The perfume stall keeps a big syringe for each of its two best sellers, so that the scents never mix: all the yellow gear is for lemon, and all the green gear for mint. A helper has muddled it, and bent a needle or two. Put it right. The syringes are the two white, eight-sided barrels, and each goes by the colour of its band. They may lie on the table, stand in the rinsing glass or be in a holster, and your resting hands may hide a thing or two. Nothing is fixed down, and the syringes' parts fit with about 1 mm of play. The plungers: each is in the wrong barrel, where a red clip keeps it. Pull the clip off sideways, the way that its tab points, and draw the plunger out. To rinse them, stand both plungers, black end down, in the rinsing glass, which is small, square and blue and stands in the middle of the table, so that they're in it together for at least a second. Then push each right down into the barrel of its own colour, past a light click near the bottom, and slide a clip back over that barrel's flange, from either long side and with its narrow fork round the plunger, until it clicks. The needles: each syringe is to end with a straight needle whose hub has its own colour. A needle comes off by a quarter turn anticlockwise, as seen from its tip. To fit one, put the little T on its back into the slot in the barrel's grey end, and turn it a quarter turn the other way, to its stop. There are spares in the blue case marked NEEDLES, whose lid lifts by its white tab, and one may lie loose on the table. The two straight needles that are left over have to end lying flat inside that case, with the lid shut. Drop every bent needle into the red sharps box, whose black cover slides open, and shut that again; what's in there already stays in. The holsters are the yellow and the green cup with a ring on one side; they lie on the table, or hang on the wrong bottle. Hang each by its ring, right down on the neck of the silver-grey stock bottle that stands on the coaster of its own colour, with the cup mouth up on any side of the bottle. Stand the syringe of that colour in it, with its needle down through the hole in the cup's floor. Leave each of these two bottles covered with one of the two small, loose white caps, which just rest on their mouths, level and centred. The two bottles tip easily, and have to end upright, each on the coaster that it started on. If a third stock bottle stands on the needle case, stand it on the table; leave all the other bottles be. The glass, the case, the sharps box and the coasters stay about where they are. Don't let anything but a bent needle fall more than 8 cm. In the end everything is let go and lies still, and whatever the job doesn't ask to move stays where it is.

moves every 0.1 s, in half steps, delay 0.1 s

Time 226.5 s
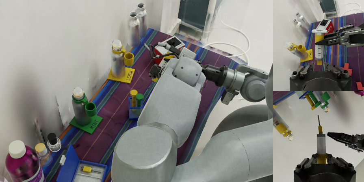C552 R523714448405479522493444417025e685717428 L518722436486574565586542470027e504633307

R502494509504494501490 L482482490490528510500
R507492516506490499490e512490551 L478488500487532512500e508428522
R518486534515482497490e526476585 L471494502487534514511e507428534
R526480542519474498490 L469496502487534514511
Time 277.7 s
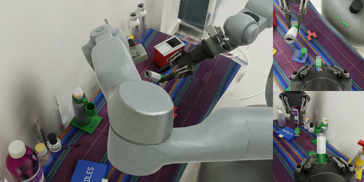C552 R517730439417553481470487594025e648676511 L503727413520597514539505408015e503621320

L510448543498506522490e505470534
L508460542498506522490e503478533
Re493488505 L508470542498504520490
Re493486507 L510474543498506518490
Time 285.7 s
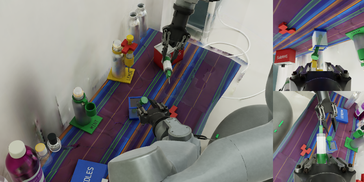C552 R526726452473583452404473506025e631657517 L506740426471544585405497469036e503641304

R511494506527478518490
R508496502527478518490
R508502500527478516490
R506508493527478516490
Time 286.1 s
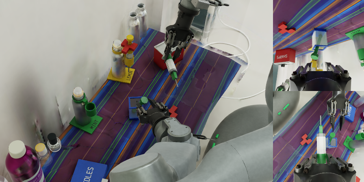C552 R527726454469589465409462485025e633656517 L506740426471544585405498468036e504643302

R504508489527478516490 Le505510487
R502508480527478516490 Le505512485
R500510478527476516490
R499510475527476516490
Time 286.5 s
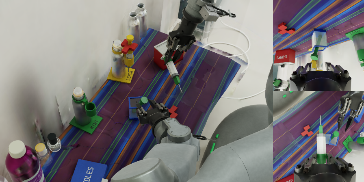C552 R527728453463591479417458463025e631656517 L506740425471544585405497468036e505644300

R499510475527476516490
R497510473525476515490e478516496
R499512475525478515490e476518495
R499512473525478515490
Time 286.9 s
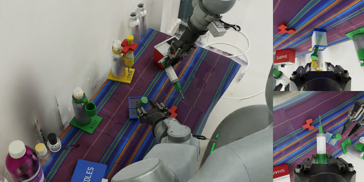C552 R526730451455589492430458442025e627657516 L506740425471544585405497468036e505645300

R499512473528476514490
R501514474528476512490 Le504508491
R499514473526478513490 Le504508489
R502510480514486509490
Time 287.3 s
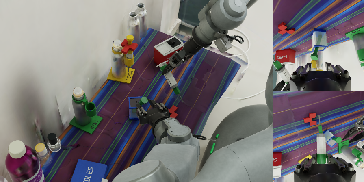C552 R524731447445584502444465425025e622659515 L506740425471544585405497469036e505645299

R506510481511488504490
R500506488515488507490
R501508484515486507490
R503508486511490504490
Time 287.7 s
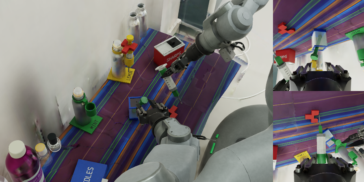C552 R523732445440580506453471417025e618660515 L506740425471544585405497468036e506646299

R502508488511490504490
R499508485513488507490
R503510486511490506490
R504508489505494503490
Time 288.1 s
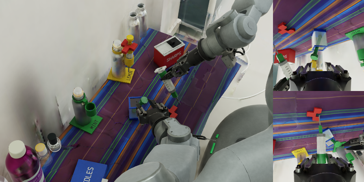C552 R523733444435576509460477411025e615661514 L506740425471544585405497468036e506646299

R505504495
R503500496
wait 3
L504502499497498504500
L508502500494494507500
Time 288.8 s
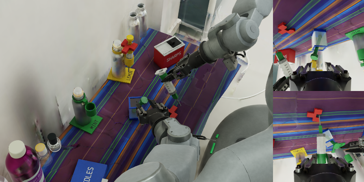C552 R523734443435575509462478410025e614661514 L505740425470544584405497468036e505646300

L522504500489492514500
L528506502486490518500
L534508503486490518500
L532506502487490516500
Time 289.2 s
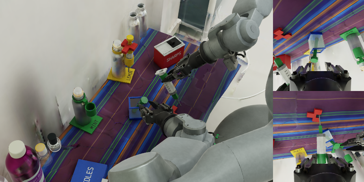C552 R523734443435575509462478410025e614661514 L507742424458547578409483462036e503648306

L521506508492494509500
Re496486501 L507506514
Re494484501 L491510516
L486514520e498510510
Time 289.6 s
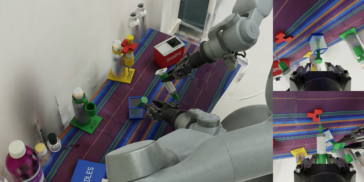C552 R523734443435575509462478410025e614661514 L510743426453548574412476459036e501653314

L485516523e500512512
L483518523
L486512520
L489508514
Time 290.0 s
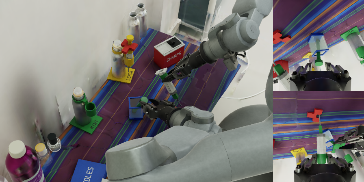C552 R523734443435575509462478410025e614660514 L507746430453548574412476459036e500655317

L496504509500500498463
L499502504500500498463
L500500502500500500474
L500500502500500500477
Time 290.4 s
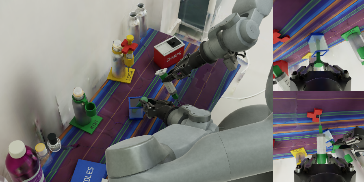C552 R523734443435575509462478410025e613660514 L506747432453548574412476460023e500655318

L500500500500500500477
L500500500500500500477
R495496503504498503490 L502488498
R493494505507498507490 L504476499
R484488507515494517490 L509452496
R482488509520492522490e483502494 L513432495
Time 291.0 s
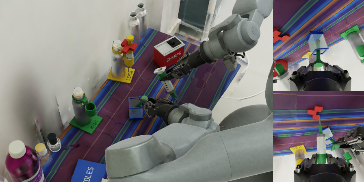C552 R521732444431571511464480409025e613660513 L507744431453549574412476460023e500653317

R484490507522492523490e481504494 L517422495
R484490507524492523490 L517422495500502498490e511468455
R491496504516494513490 L513442497e510478461
R491500506514496511490 L510440500500508498490
